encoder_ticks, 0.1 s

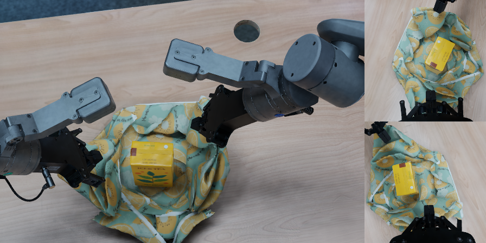R joints 72 33 -96 -88 63 38 16, 450 32 144, 17 53 -83, 95 -31 0, 0. L joints -23 48 31 -94 -4 33 -65, 421 194 131, 19 -53 -82, -94 -34 1, 0. Camera 113 99 941, 40 -5 -92, -12 -99 0
2869,2422,956,1047,2760,2480,2225,0,1785,2589,2402,982,2004,2428,1306,0

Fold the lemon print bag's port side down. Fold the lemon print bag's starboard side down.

2868,2422,954,1048,2759,2478,2226,0,1784,2589,2404,983,2003,2428,1308,0
